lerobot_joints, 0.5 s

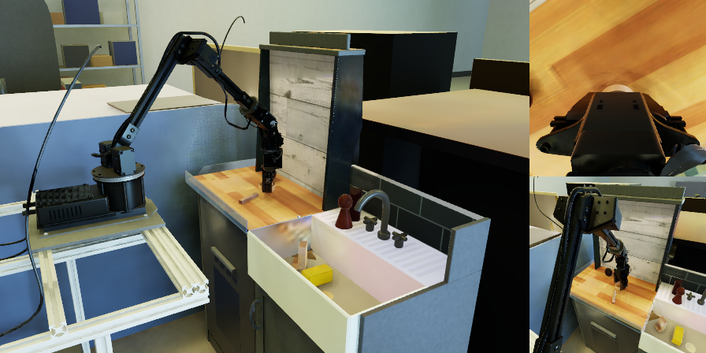R joints 14 38 2 1 48 40, 369 92 29, -1 0 -100, -45 -89 0, 40. Camera -112 -847 421, 43 84 -33, 89 -45 -1
{"j1.pos": 14.0, "j2.pos": 38.3, "j3.pos": 2.4, "j4.pos": 1.4, "j5.pos": 47.9, "j6.pos": 39.5, "grip.pos": 72}

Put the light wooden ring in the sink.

{"j1.pos": 3.1, "j2.pos": 31.0, "j3.pos": 12.7, "j4.pos": 1.1, "j5.pos": 45.3, "j6.pos": 22.0, "grip.pos": 0}
